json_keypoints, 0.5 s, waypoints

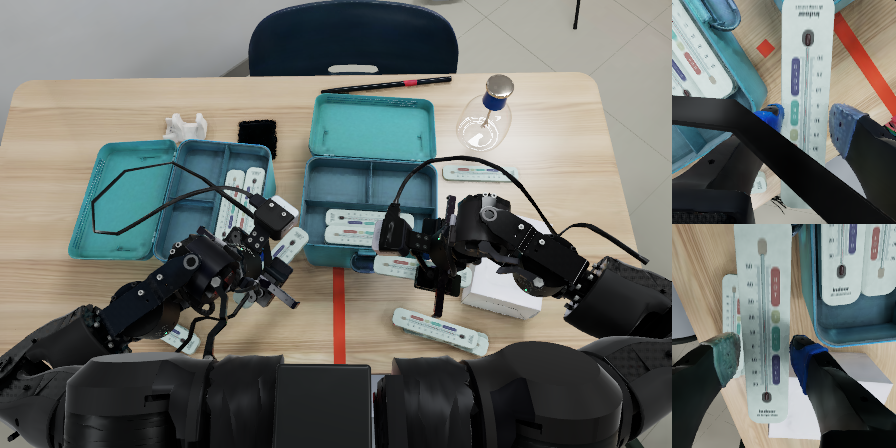R 214 -124 163, 6 18 -98, 98 -19 3, 30. L 216 97 179, 31 -24 -92, -62 -78 0, 30. Camera -6 0 888, 37 0 -93, 0 -100 -1
{"right": {"points": [206.4, -145.7, 281.2, 189.2, -119.7, 162.7, 238.4, -129.1, 164.0]}, "left": {"points": [179.1, 126.3, 289.1, 200.5, 77.7, 178.6, 231.7, 117.0, 178.7]}}

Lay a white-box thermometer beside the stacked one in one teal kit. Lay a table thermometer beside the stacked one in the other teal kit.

{"right": {"points": [261.2, -108.8, 284.2, 249.5, -84.7, 165.6, 287.4, -89.3, 167.1]}, "left": {"points": [232.9, 152.7, 291.9, 270.0, 120.7, 180.7, 283.9, 156.1, 181.6]}}
